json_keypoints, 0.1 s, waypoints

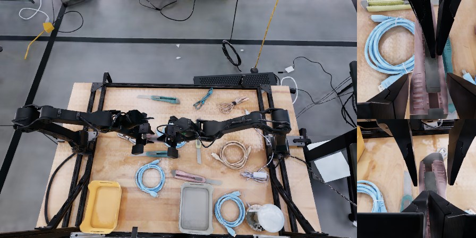R 16 92 119, 0 85 -52, 100 -1 -1, 0. L 25 129 112, 0 -65 -76, -100 0 1, 35. Camera -295 4 1033, 41 1 -91, 2 -100 0
{"right": {"points": [15.5, -10.1, 182.0, 5.9, 92.2, 119.1, 25.9, 92.0, 118.9]}, "left": {"points": [25.9, 206.8, 203.2, -2.2, 129.0, 112.0, 53.1, 129.2, 111.6]}}

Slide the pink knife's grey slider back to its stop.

{"right": {"points": [15.4, 4.6, 181.0, 6.0, 106.4, 117.4, 26.0, 106.2, 117.2]}, "left": {"points": [25.6, 206.4, 204.0, 14.6, 127.6, 113.6, 34.6, 127.6, 113.3]}}
